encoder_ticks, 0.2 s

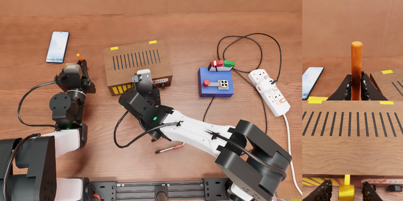R joints 54 107 60 -1 34 31, 358 56 100, 81 12 -58, 16 -99 1, 36. L joints 2 93 20 72 5 1, 407 248 179, 100 -6 -2, -6 -100 -1, 9. Camera 65 30 792, 32 -1 -95, -3 -100 0
2662,3269,2729,2041,2436,2397,36,2075,3105,2272,2863,2104,2058,9

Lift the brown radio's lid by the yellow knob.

2662,3269,2729,2041,2436,2397,33,2075,3105,2272,2865,2104,2058,5
